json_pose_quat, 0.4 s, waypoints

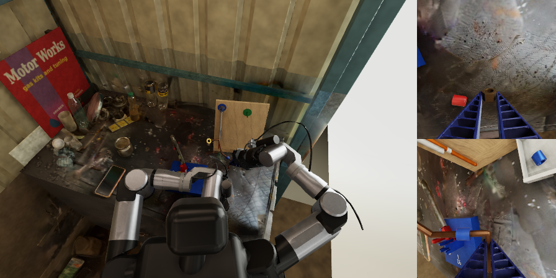R 472 -194 114, 44 47 -76, -30 -72 -62, 7. L 275 -106 46, 14 -13 -98, -48 -88 5, 21. Camera -115 -40 1040, 63 -4 -78, -6 -100 0
{"right": {"position": [0.472, -0.194, 0.114], "rotation": [0.301, -0.913, 0.219, -0.169], "gripper": 0.007}, "left": {"position": [0.275, -0.106, 0.046], "rotation": [0.045, 0.965, -0.246, 0.082], "gripper": 0.021}}

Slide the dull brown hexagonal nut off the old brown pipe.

{"right": {"position": [0.478, -0.200, 0.113], "rotation": [0.300, -0.899, 0.259, -0.189], "gripper": 0.000}, "left": {"position": [0.278, -0.108, 0.033], "rotation": [0.026, 0.964, -0.252, 0.086], "gripper": 0.000}}
